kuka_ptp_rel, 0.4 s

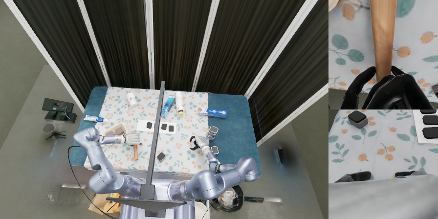R joints 24 -80 12 -94 -68 43 -3, 349 -206 48, -5 76 -65, 100 3 -5, 43, tips -13 91 124, -25 126 141, -30 80 93, -38 85 71, -52 85 59. L joints -56 -81 25 -63 112 68 4, 321 197 41, -29 -8 -95, 26 -96 0, 25, tips 19 94 114, 42 118 135, 34 78 80, 43 82 63, 56 84 49. Camera -140 -34 1329, 52 3 -86, 7 -100 1

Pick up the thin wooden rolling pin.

R: GRIP(41.4)
L: PTP_REL {A1 1.24, A2 3.03, A3 -11.95, A4 -24.60, A5 -24.36, A6 -15.68, A7 24.10}
L: GRIP(0.0)
